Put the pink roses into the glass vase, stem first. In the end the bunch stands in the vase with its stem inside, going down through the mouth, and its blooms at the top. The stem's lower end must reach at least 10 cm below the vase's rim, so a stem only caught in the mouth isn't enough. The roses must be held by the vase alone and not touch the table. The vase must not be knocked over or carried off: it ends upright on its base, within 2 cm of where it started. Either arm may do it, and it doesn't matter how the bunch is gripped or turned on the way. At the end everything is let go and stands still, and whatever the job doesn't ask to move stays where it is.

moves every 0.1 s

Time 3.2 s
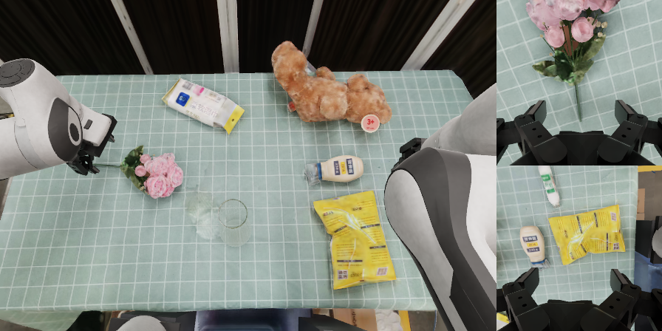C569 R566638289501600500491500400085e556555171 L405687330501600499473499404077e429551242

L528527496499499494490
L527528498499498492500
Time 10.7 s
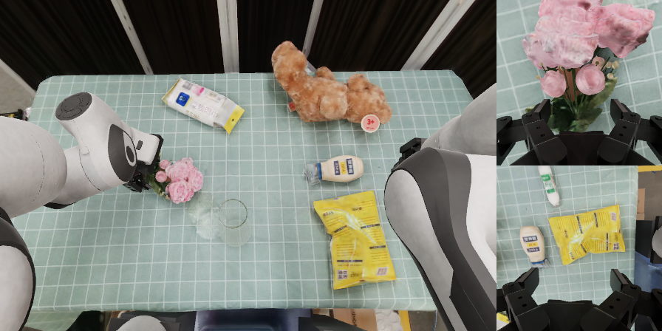C569 R566638289501600500491500400085e556555171 L432701323513599498479501402072e433553248

L505509501
L503506500
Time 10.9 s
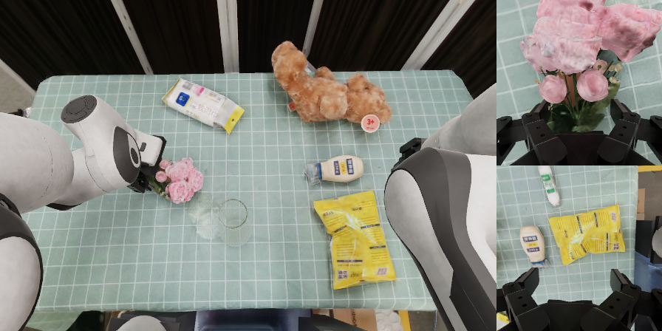C569 R566638289501600500491500400085e556555171 L433703323513599498479501402072e433554250

L502507500
L503509500
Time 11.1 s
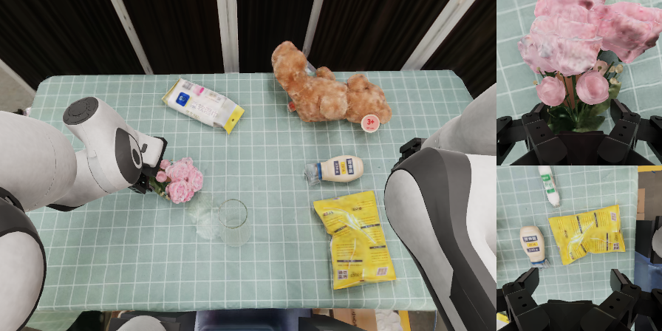C569 R566638289501600500491500400085e556555171 L433704323513599498479501402072e434554251

L502508501
L502507501
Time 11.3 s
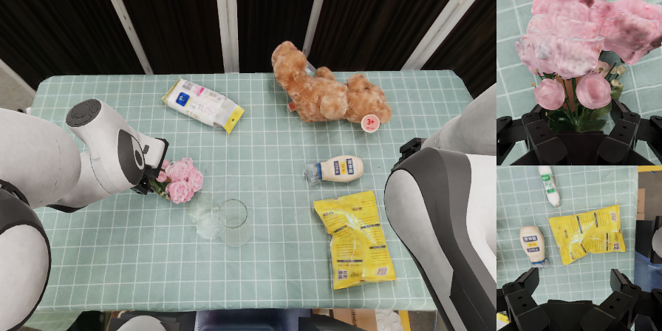C569 R566638289501600500491500400085e556555171 L434706323513599498479501402072e434555252

L502508501
L502507500
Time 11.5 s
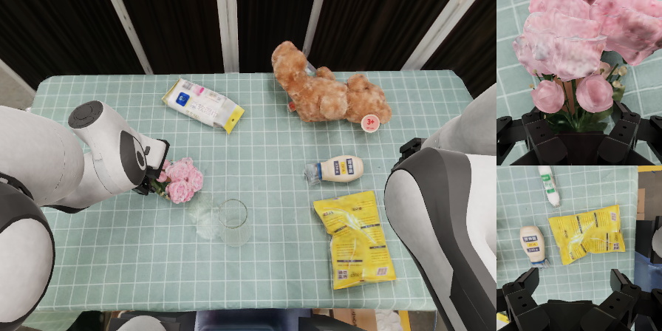C569 R566638289501600500491500400085e556555171 L434707323513599498479501402072e434556254

L502503501
L501500501
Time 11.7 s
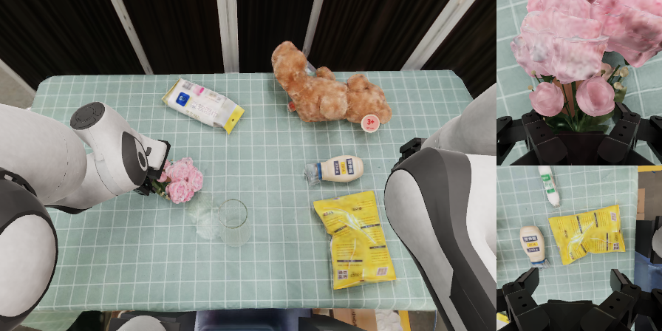C569 R566638289501600500491500400085e556555171 L434708323513599498479501402072e434556254

hold
hold
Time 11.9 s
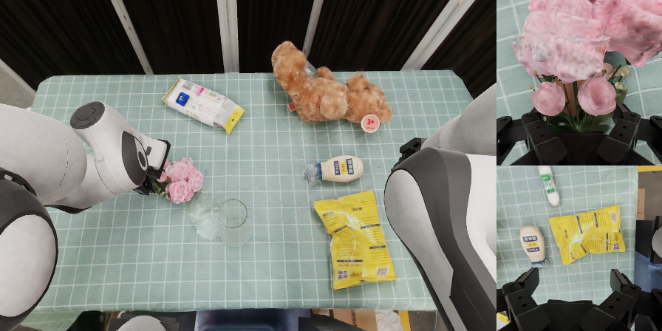C569 R566638289501600500491500400085e556555171 L434708323513599498479501402072e434556254

hold
L500500499500500500460
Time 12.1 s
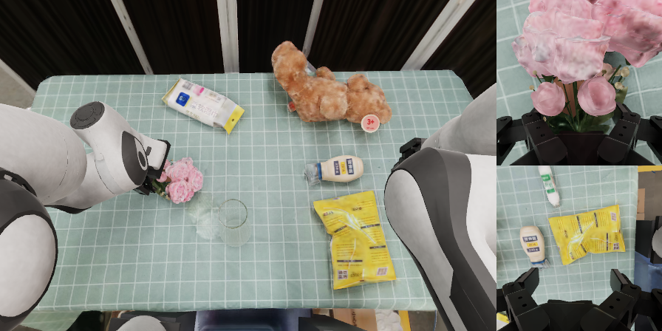C569 R566638289501600500491500400085e556555171 L434708323513599498479501402070e434556254

L500500499500500500460
L500500500500500500460
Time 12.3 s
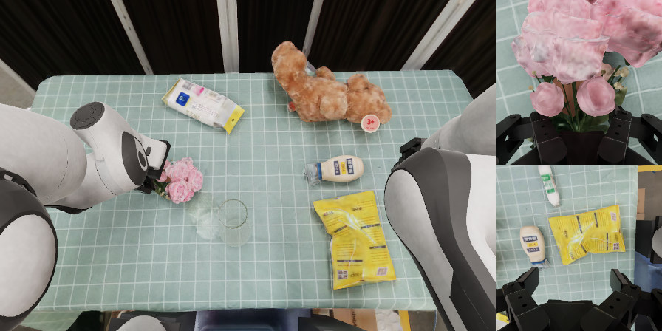C569 R566638289501600500491500400085e556555171 L434708323513599498479501402054e434556254

L500500500500500500460
L500500500500500500460
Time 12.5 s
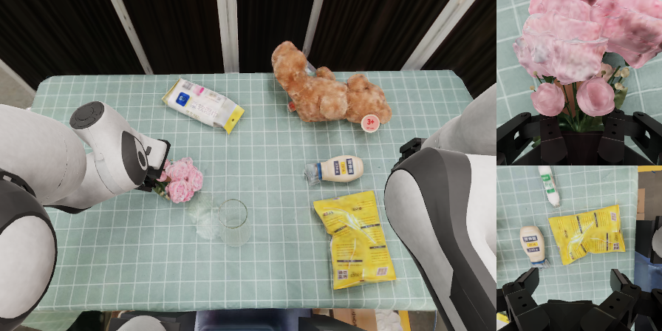C569 R566638289501600500491500400085e556555171 L434708323513599498479501402044e434556254

L500501499499500500460
L500501499499500500460
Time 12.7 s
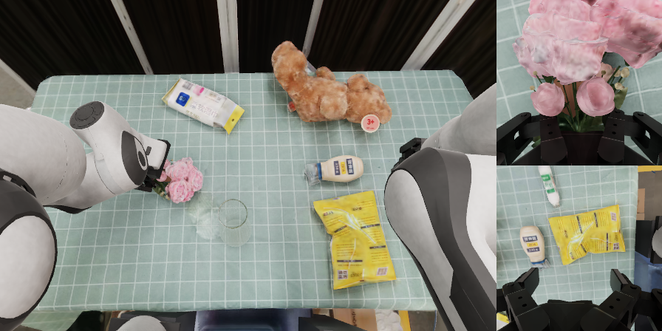C569 R566638289501600500491500400085e556555171 L435708323514599498479501402044e434556254

L500501499500500500460
hold
